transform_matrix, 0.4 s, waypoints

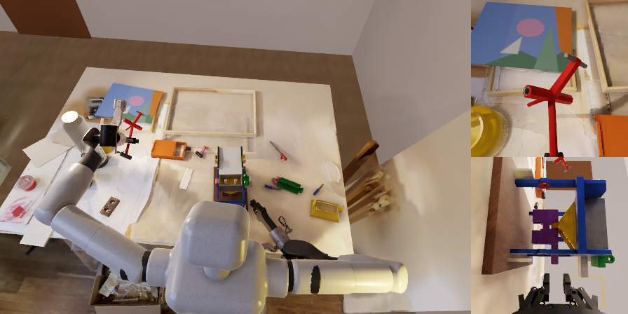R 325 -108 71, 79 61 0, 0 0 100, 18. L 581 470 107, 57 8 -82, 6 -100 -6, 11. Camera -195 -36 1152, 57 1 -82, 6 -100 3
right matrix: -0.615 0.000 0.789 0.325 0.789 0.000 0.615 -0.108 0.000 1.000 0.000 0.071; gripper: 0.018
left matrix: 0.821 0.061 0.567 0.581 0.019 -0.997 0.080 0.470 0.570 -0.055 -0.820 0.107; gripper: 0.011

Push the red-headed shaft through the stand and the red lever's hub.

right matrix: -0.422 0.277 0.863 0.382 0.840 -0.239 0.487 -0.145 0.341 0.931 -0.132 0.071; gripper: 0.034
left gripper: 0.000
